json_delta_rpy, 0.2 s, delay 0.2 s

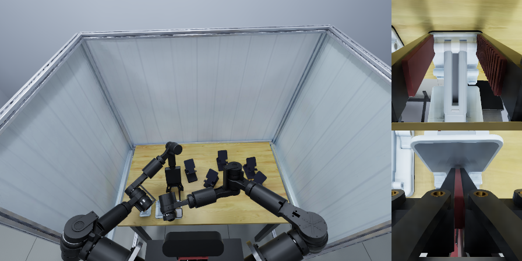R 256 115 69, 37 3 -93, 8 -100 0, 0. L 341 123 28, -59 -5 -81, 9 -100 0, 43. Camera -126 -11 1244, 65 0 -76, -2 -100 -1

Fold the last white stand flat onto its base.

{"right": {"position": {"x": 9.9, "y": 0.8, "z": -3.5}, "rotation": {"roll": -0.1, "pitch": -0.9, "yaw": 0.1}}, "left": {"grip": 0.41}}
